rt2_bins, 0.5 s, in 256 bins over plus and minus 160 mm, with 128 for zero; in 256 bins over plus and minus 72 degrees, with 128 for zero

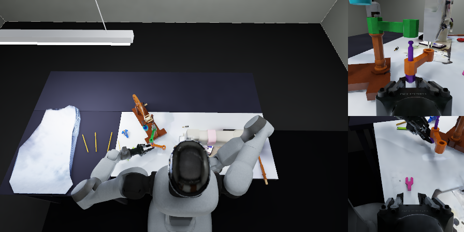R 209 10 45, 18 67 -72, 96 -26 0, 33. L 360 213 37, 40 -87 -30, -91 -42 0, 22. Camera -170 42 1427, 50 1 -87, 1 -100 0

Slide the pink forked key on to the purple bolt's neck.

0 125 127 126 130 127 128 174 128 128 129 128 128 128 255
